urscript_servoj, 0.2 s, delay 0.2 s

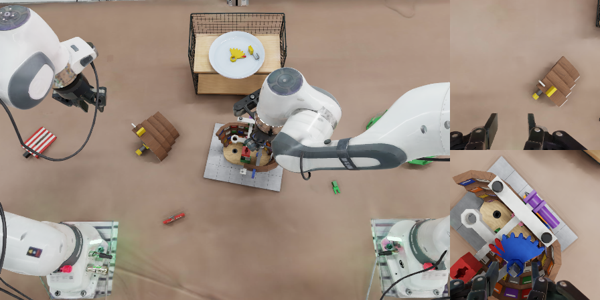R joints 48 6 9 -129 -1 138 24, 286 -66 165, 1 1 -100, 57 -82 0, 42. L joints -16 -30 -1 -149 -1 119 -16, 359 415 280, 0 1 -100, 1 -100 -1, 36. Camera -41 28 1065, 32 2 -95, -1 -100 -3
servoj([0.8423, 0.1129, 0.1572, -2.2505, -0.0133, 2.4025, 0.4181]) # right
rq_move(127) # right
servoj([-0.2762, -0.5314, -0.0142, -2.5948, -0.0234, 2.0743, -0.2746]) # left
rq_move(144) # left

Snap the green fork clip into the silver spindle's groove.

servoj([0.8417, 0.0600, 0.1594, -2.2297, 0.0000, 2.3266, 0.4109]) # right
rq_move(126) # right
